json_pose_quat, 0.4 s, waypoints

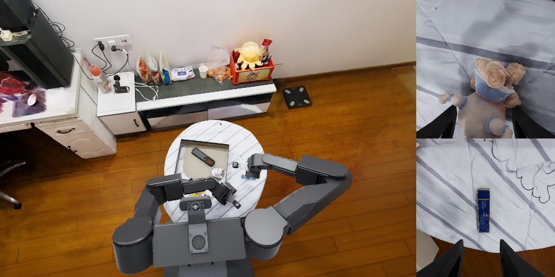R 308 -276 101, 0 1 -100, 97 -23 0, 37. L 217 -155 22, 4 -34 -94, -65 71 -28, 56. Camera -14 -35 1238, 43 -3 -90, -8 -100 -1
{"right": {"position": [0.308, -0.276, 0.101], "rotation": [0.002, -0.784, -0.620, -0.003], "gripper": 0.037}, "left": {"position": [0.217, -0.155, 0.022], "rotation": [0.041, 0.344, -0.923, 0.166], "gripper": 0.056}}

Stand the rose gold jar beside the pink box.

{"right": {"rotation": [0.002, -0.785, -0.620, -0.002]}, "left": {"position": [0.211, -0.133, 0.084], "rotation": [0.048, 0.360, -0.912, 0.191], "gripper": 0.057}}
